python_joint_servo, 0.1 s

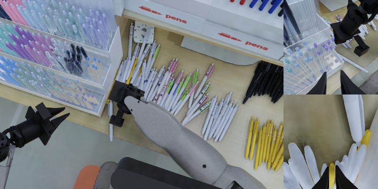R joints -25 -10 67 97 77 19 78, 405 203 19, 27 24 -93, 0 97 24, 10. L joints -58 17 35 -139 16 20 47, 255 328 181, 71 -49 -50, -57 -82 -1, 20. Camera 154 53 1193, 22 7 -97, 32 -95 0
right.servo_j([-0.434, -0.177, 1.166, 1.694, 1.349, 0.326, 1.360])
right.gripper.move(0.010)
left.servo_j([-1.017, 0.304, 0.613, -2.420, 0.285, 0.344, 0.813])
left.gripper.move(0.020)

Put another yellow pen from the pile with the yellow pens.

right.servo_j([-0.435, -0.178, 1.175, 1.681, 1.357, 0.328, 1.355])
left.servo_j([-1.014, 0.304, 0.618, -2.420, 0.290, 0.345, 0.815])
left.gripper.move(0.021)
